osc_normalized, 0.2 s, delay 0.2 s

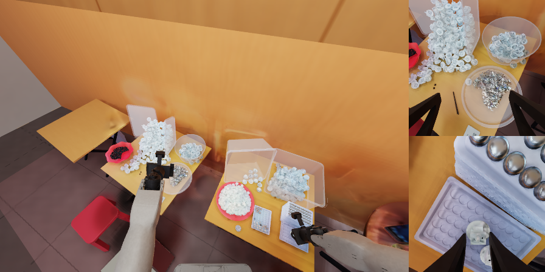R 301 -436 37, 19 3 -98, 17 -99 0, 30. L 591 287 269, 77 7 -63, -1 -99 -13, 89. Base. Camera 158 59 1015, 66 0 -76, 0 -100 0

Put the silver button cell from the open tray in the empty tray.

[-0.025, 0.063, 0.099, 0.010, 0.016, 0.010, 0.31, 0.000, 0.000, 0.000, 0.000, 0.000, 0.000, -0.98, 0.000, 0.000, 0.000]
